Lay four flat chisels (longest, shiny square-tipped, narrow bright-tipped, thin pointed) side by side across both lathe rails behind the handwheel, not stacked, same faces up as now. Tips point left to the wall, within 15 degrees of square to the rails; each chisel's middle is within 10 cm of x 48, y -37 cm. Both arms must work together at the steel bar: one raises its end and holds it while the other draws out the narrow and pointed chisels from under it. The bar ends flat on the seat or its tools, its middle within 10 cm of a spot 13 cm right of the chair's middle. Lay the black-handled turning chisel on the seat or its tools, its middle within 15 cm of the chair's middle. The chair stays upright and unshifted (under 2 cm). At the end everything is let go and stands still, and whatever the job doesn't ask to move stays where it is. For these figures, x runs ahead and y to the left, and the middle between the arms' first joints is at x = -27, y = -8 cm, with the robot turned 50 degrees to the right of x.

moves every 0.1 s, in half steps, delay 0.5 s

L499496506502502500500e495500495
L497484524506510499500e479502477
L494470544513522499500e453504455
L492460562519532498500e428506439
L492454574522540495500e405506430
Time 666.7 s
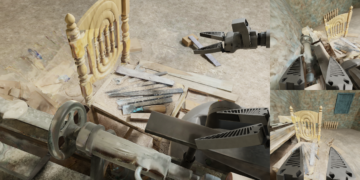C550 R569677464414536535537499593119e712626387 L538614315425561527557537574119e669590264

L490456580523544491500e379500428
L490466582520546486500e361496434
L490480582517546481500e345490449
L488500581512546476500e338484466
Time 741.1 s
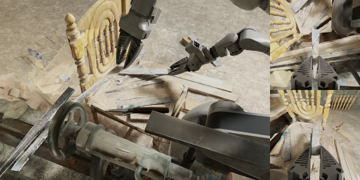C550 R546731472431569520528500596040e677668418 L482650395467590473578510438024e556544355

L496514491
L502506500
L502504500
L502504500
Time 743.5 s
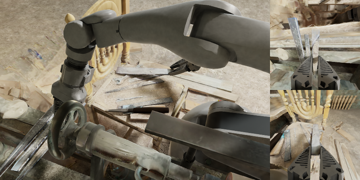C550 R546731472431569520528500596040e677668418 L438676353467591473588518455024e537564345

L500500500500500500508
L500500500500500500507
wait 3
L510470502500504500500
L518438502500506500500
L525424516497518503500
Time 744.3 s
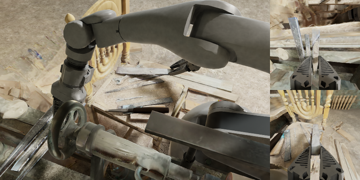C550 R546731472431569520528500596040e677668418 L438676354467591473588519455030e537563345

L532426530497530505500
L536430539497536505530
L536430539497536505530
L538432541497536505516
L538434539499536506500
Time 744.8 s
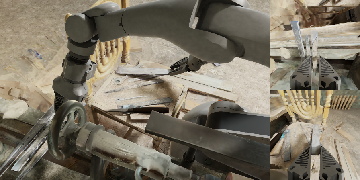C550 R546731472431569520528500596040e677668418 L441670354466590474586518452030e540557343

L535440535499534506500
L532446532497530505500
L516468520499516504500
L505486507
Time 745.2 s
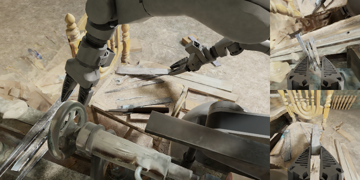C550 R546731472431569520528500596040e677668418 L449657362458589480571519432058e548542337

L500496502
hold
hold
hold
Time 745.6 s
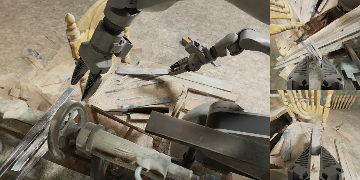C550 R546731472431569520528500596040e677668418 L455647368452587488555519418059e555532332

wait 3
L499502504498502500500e497502503
L495510515496506499500e492510508
L491522531494512501500e484518517
L488536544491520502500e476528525
L486550560489526504500e470538532
L488564579487530503500e464550541
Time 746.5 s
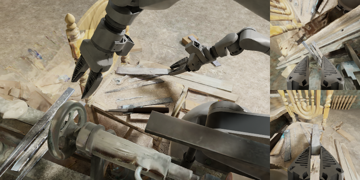C550 R546731472431569520528500596040e677668418 L455646369451586489553520418059e556531331

L494578593485534501500e461562547
L502592601485536501500e460574549
L512604609487538501500e462582551
L527616619487540501500e464590551
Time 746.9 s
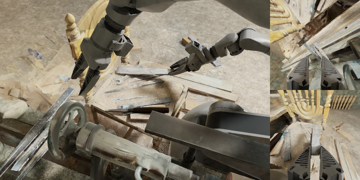C550 R546731472431569520528500596040e677668418 L452649376448585491543517411059e553535335

L539622626490542500500e468600552
L554630625490542500500e475606550
L565634623492540500500e481612549
L580636618494538499500e490616545
